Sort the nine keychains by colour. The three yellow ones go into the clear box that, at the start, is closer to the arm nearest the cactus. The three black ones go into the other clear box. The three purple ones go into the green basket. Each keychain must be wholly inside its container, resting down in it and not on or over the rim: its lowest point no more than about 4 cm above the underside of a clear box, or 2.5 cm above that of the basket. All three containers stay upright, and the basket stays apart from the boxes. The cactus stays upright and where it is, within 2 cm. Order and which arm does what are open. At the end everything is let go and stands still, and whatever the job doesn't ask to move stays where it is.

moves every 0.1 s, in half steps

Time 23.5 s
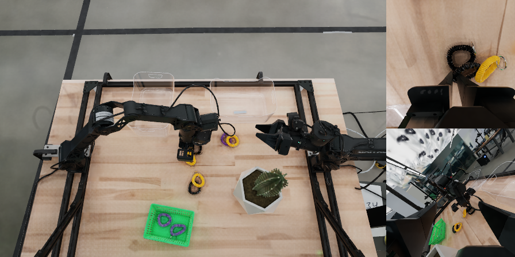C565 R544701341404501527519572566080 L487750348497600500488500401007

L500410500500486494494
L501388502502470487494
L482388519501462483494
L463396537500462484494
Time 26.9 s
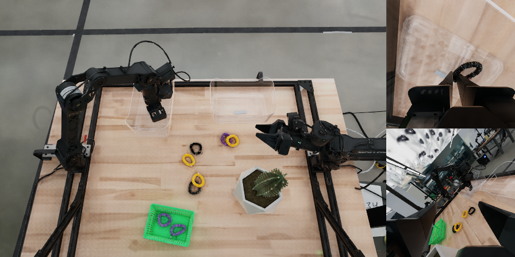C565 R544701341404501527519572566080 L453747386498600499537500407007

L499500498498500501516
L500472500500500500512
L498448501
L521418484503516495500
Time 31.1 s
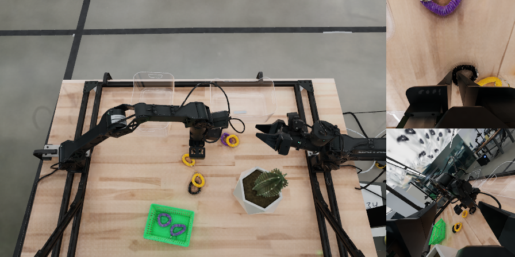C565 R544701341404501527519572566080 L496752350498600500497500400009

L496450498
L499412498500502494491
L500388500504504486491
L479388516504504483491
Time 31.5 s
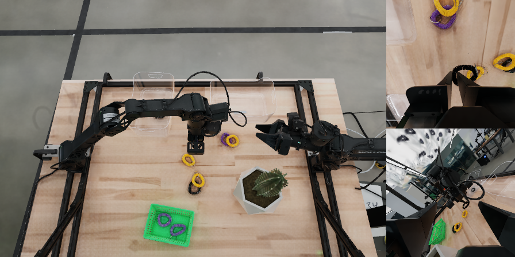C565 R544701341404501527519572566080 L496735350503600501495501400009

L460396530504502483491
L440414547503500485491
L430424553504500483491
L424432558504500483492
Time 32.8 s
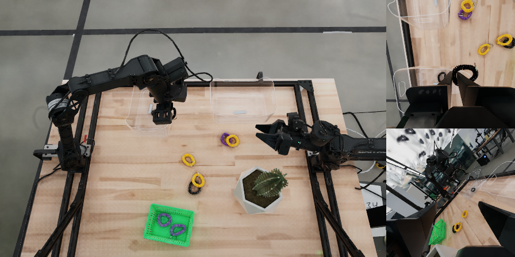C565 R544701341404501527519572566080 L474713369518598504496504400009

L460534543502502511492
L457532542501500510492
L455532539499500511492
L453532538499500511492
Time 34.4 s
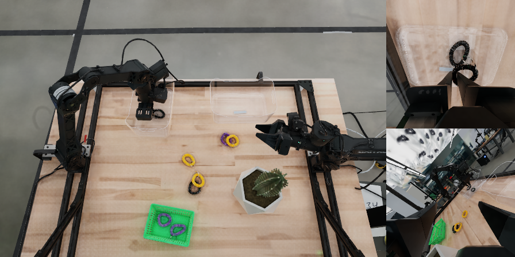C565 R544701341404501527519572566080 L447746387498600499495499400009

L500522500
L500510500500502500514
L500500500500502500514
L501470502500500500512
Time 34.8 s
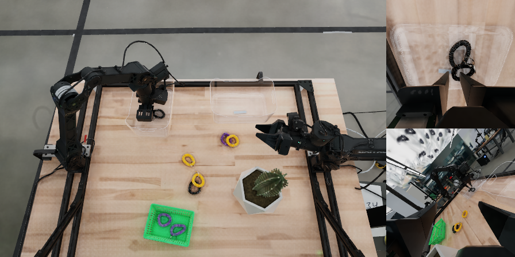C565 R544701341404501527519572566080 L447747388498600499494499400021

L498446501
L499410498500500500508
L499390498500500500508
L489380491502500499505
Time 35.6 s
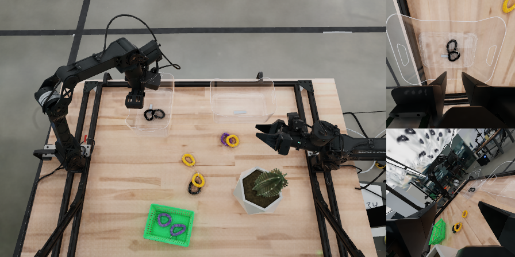C565 R544701341404501527519572566080 L445718385498600499494499400029

hold
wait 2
R497502500500500497500
R493510504496502490500
R487520509493504480500
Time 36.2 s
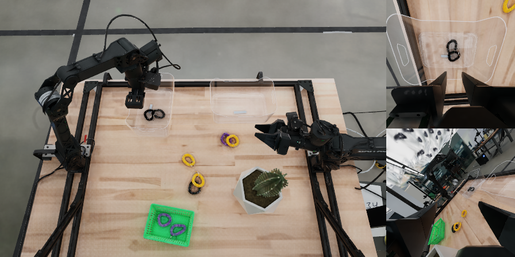C565 R544701341404503527521572566080 L445718385498600499494499400029

R481534511490504467500
R476544515489506457500
R475554517486508451500
R479564518487510445500
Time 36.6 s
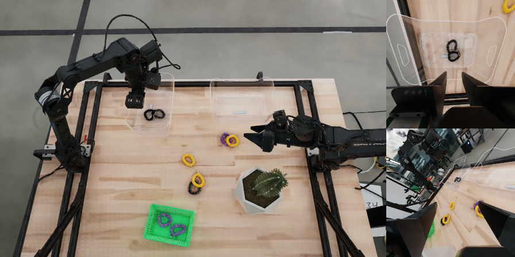C565 R539712345412537530548566558080 L445718385498600499494499400029

R483570517486510441500
R488572516486510438500
R495574515486510438500
R502574517487512437500
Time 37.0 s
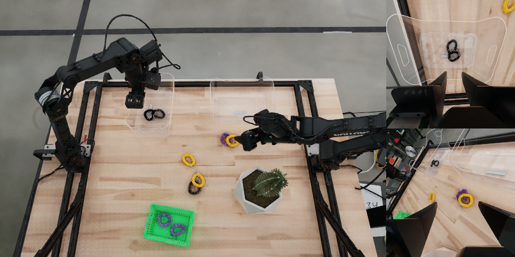C565 R537727348439573530576544549080 L445718385498600499494499400029

R506570513489510438500
R512562511491510441500
R516556510494508447500
R518548508495508454500
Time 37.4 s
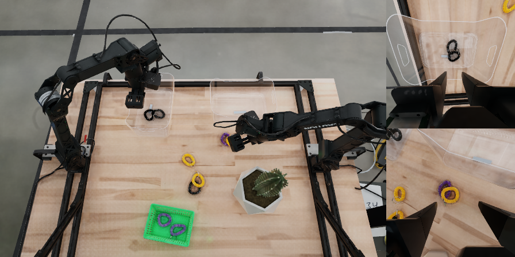C565 R540739350474592528590513542080 L445718385498600499494499400029

R515538505496506461500
R511528504496504471500
R505516503497502484500
R504508502499500493500
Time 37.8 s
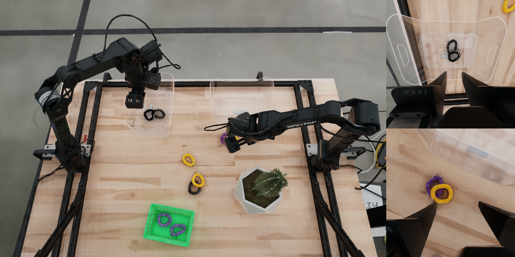C565 R543744351490596527592498539080 L445718385498600499494499400029

hold
hold
hold
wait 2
R497500503497502500460
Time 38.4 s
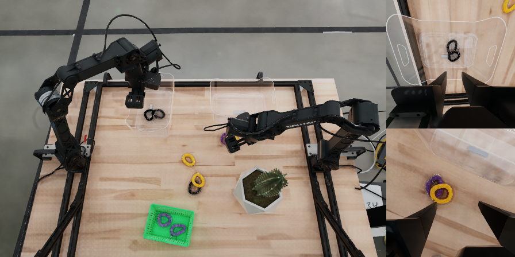C565 R543744351491596526592498539074 L445718385498600499494499400029

R493502504496504498460
R491504505496506498460
R491504502496504498471
R489502502494504500484
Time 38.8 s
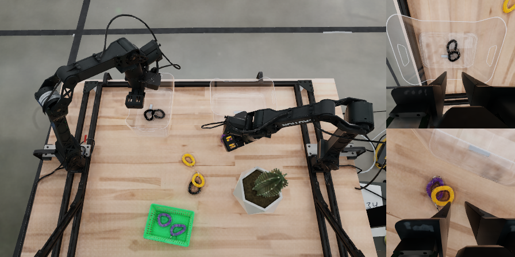C565 R541745351493597524593498537026 L445718385498600499494499400029

R490502504495504497494
R491504505495504497500
R491502502496504498500
R494504502
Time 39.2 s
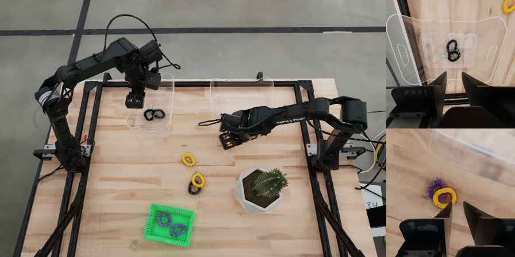C565 R539745352495598521594497534021 L445718385498600499494499400029

R494506502497504500500
R493506504
R491506505496504498500
R493508504
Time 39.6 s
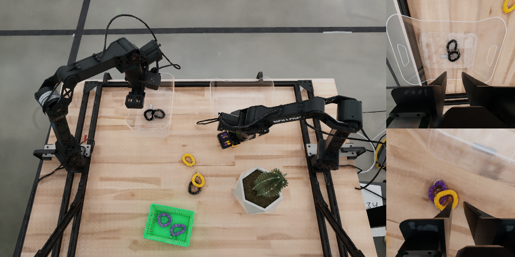C565 R538747353496598519595497532021 L445718385498600499494499400029

R493506504497502500500
R497508503
R497508503
R498510501
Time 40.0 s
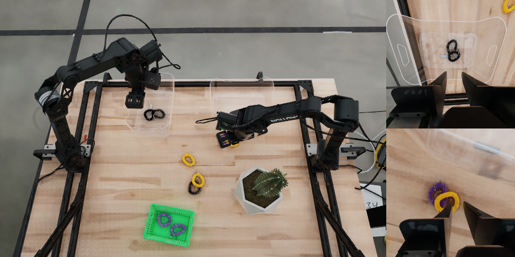C565 R537748353497598518595498531021 L445718385498600499494499400029

R498512501
R498510501
R500508500
R501510502
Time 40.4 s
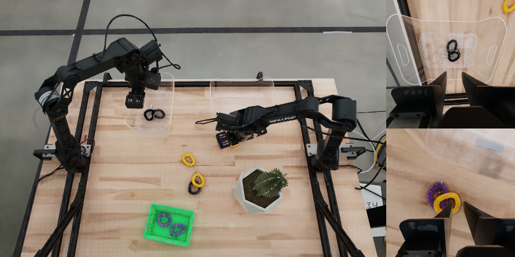C565 R537750353497598518595498531021 L445718385498600499494499400029

R500508503
R500510503
R500508500
R500508500
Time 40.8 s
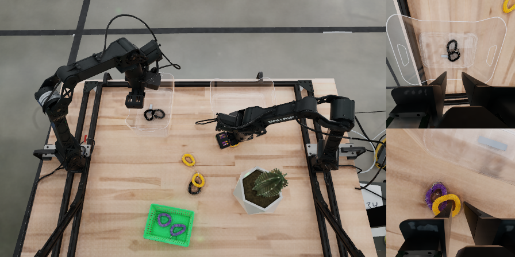C565 R537752354497598518595498531021 L445718385498600499494499400029

R498508501
R498510501
R498510501
R500508503
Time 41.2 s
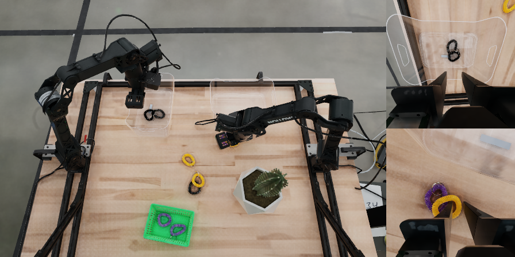C565 R537753354496598518595498531020 L445718385498600499494499400029

R500500500
R500500500
R500500500
R500498500
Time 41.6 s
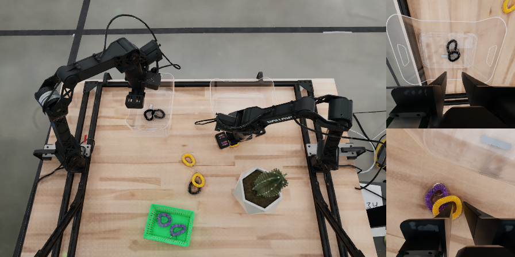C565 R537753354496598518595498531020 L445718385498600499494499400029

hold
R500498500501500502479
R500498500501500502479
R500500500500500500490
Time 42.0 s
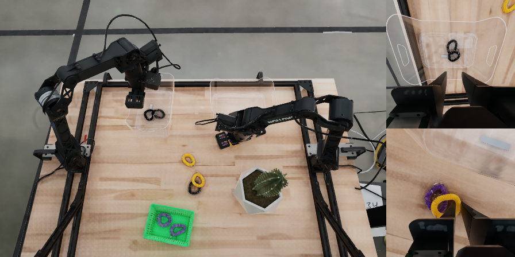C565 R537753354496598519595498531009 L445718385498600499494499400029

R499500498500500500492
R498500501500500500492
R500500500500500500492
R502472493
R507446486
R508414503487512498492
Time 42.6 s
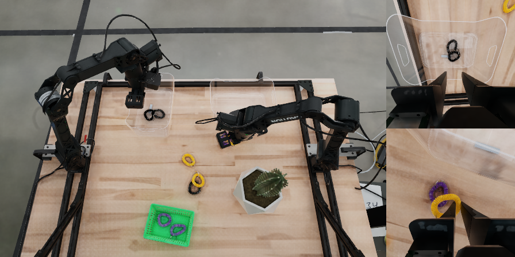C565 R537745353497598518595498530009 L445718385498600499494499400029

R510396523476522497492
R511390543470528496492
R512396548471528494492
R508438530483518496492
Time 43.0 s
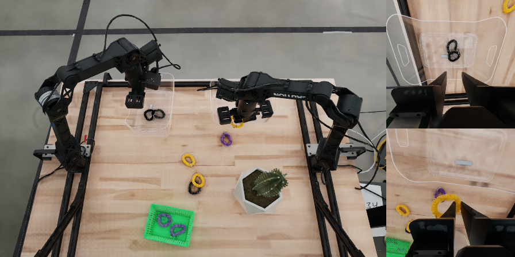C565 R540725361502600500599498512009 L445718385498600499494499400029

R504480507494506500492
hold
hold
hold
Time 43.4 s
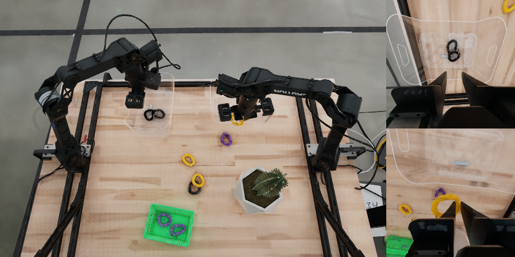C565 R540724361502600499599499511009 L445718385498600499494499400029

hold
R497504527
R498510552
R500512567502498499492
R500514564
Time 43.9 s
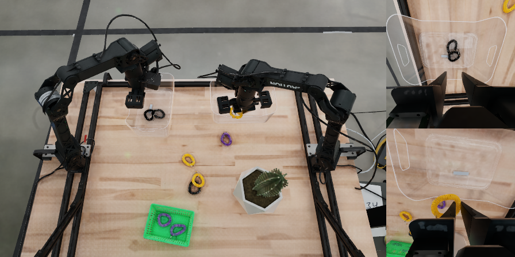C565 R539726371502600499599499512009 L445718385498600499494499400029

R503516564
R504520563
R503532556500498500492
R504542550
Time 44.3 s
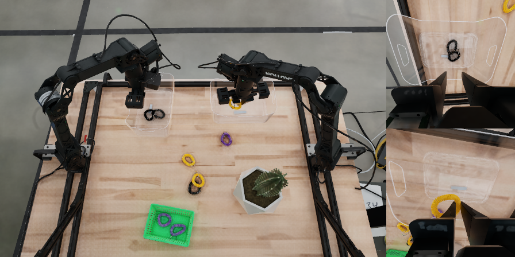C565 R540732382502600498599499512009 L445718385498600499494499400029

R502552533
R503558521
R501558510
R498552504
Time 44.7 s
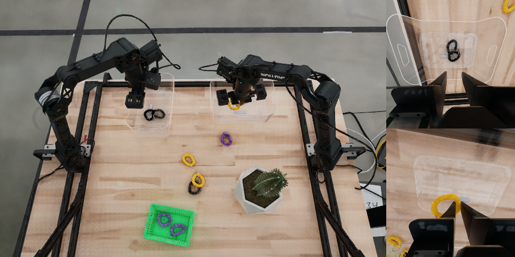C565 R540743386501600498599499513009 L445718385498600499494499400029

R498540501
R500534500
R500528500
R500522500
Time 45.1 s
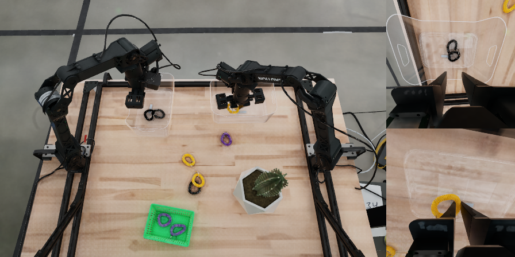C565 R540749386501600498599499513009 L445718385498600499494499400029

R502510499499500498514
R502500499499500498514
R500472500500498500511
R500448500
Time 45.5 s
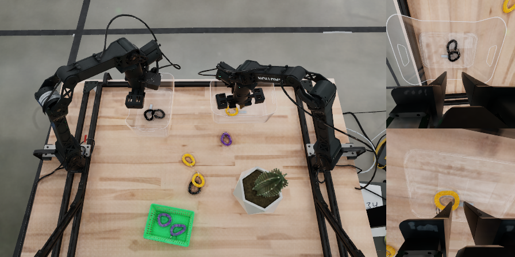C565 R540747386502600498599499513021 L445718385498600499494499400029

R483418483503484500500
R467404465504468502500
R447410445504460502500
R439422436503460503500
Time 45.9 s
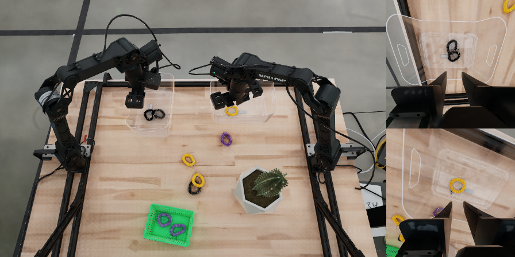C565 R532729379501600500594499534021 L445718385498600499494499400029

R433430431503460503500
R431432433504460502500
R460462460503476500500
R488488486500492500500
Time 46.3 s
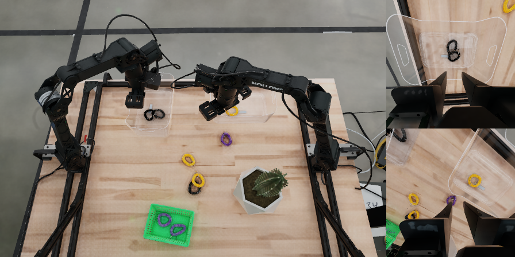C565 R522718368499600502585500553021 L445718385498600499494499400029

R503504503
hold
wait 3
R480510486501488502500
R430538447504462502500
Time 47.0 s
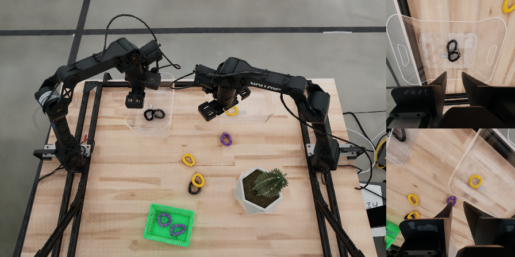C565 R519721366499600502582500557021 L445718385498600499494499400029

R381576394507434502500
R363600351507416505500
R385598346507422505500
R429568387504446502500
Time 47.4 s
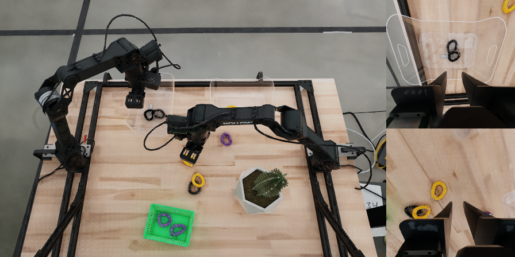C565 R496739339495600504542499591021 L445718385498600499494499400029

R471530451501476502500
R493506492
hold
hold
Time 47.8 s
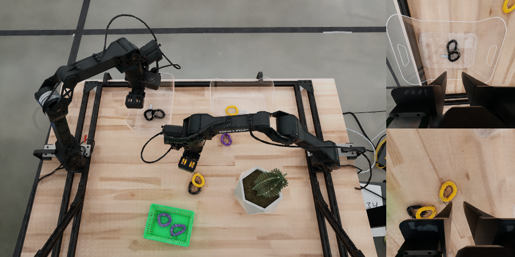C565 R494741336494600504537499593021 L445718385498600499494499400029

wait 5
R490514504
R478530506
R472534508
R472534508
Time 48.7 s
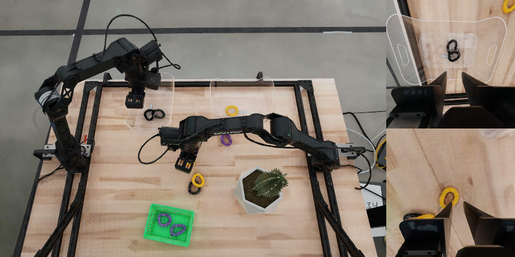C565 R490746337494600504537499593021 L445718385498600499494499400029

R483532504
R494530502
R498528501
R497526503
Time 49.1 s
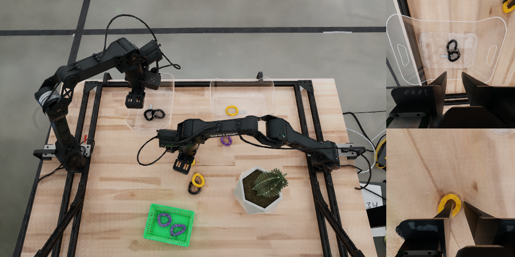C565 R488752337494600504537499593021 L445718385498600499494499400029

R498520501
R500516503
R503510500500500497478
R503510500500500497478
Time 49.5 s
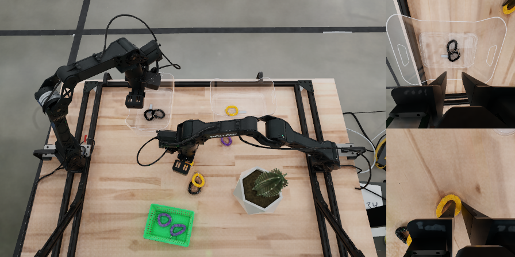C565 R487753337493600503537500593011 L445718385498600499494499400029

R501508502502500499489
R504508502
R505510503
R504510505
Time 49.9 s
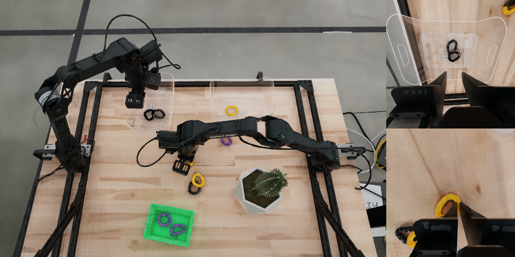C565 R487753337493600504537499593004 L445718385498600499494499400029

R508480503
R510454502
R524424522498516504497
R534402539497530515497
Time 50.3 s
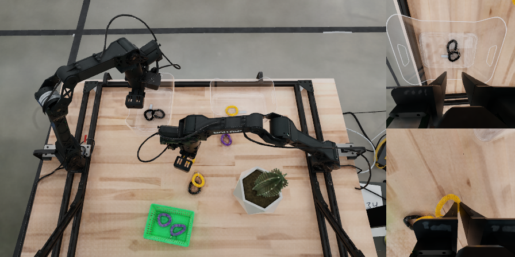C565 R491743339492600505543499590004 L445718385498600499494499400029

R551412559496538517497
R561424567496538517497
R564432571495536515497
R564434574495536515497
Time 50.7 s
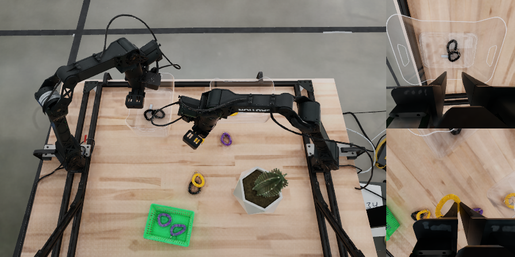C565 R502726353482598506564508576004 L445718385498600499494499400029

R566434573493536517497
R567436571490536516497
R540462542494522511497
R512488514498506504497
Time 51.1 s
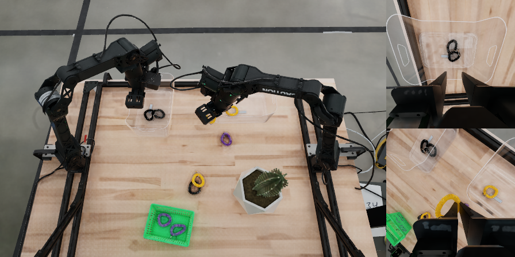C565 R512716364474596506577517561003 L445718385498600499494499400029

hold
hold
hold
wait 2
R514508522502508496497
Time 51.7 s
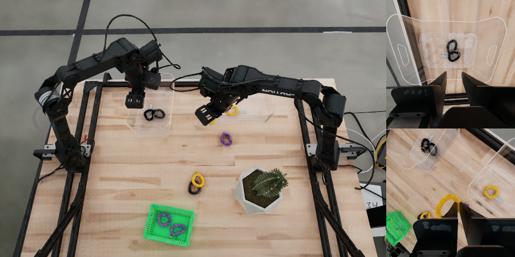C565 R512716364474596506577517562003 L445718385498600499494499400029

R528520547502514493497
R536524559503516492497
R538524559503516492497
R539522557503516492497
